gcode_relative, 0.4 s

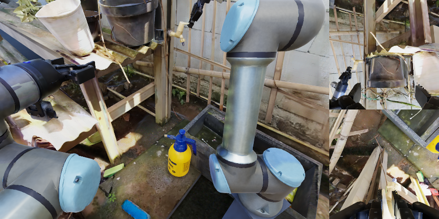R 690 -408 732, 22 29 -93, -88 47 -6, 17. L 408 149 758, 78 -60 -19, 62 79 5, 88. Camera -86 138 961, 68 -35 -65, -46 -89 0

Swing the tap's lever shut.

T1 G91 G1 X-10.2 Y7.6 Z0.0 A2.2 B2.8 C-14.3 S17.7
